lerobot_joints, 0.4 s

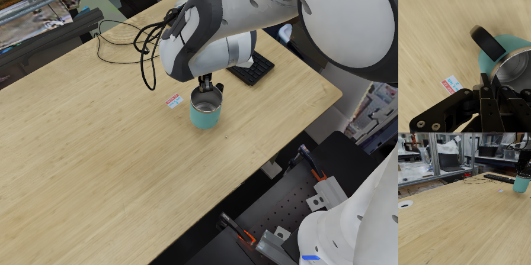R joints 16 16 -20 -139 17 156 -78, 496 -46 137, 2 1 -100, -85 52 -1, 6. Camera 117 286 842, 35 -29 -89, -64 -77 0
{"j1.pos": 16.3, "j2.pos": 16.1, "j3.pos": -19.8, "j4.pos": -138.5, "j5.pos": 17.3, "j6.pos": 155.6, "j7.pos": -78.5, "grip.pos": 7}

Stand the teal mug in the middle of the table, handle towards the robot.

{"j1.pos": 23.3, "j2.pos": 19.5, "j3.pos": -23.0, "j4.pos": -132.9, "j5.pos": 17.1, "j6.pos": 151.5, "j7.pos": -50.2, "grip.pos": 0}
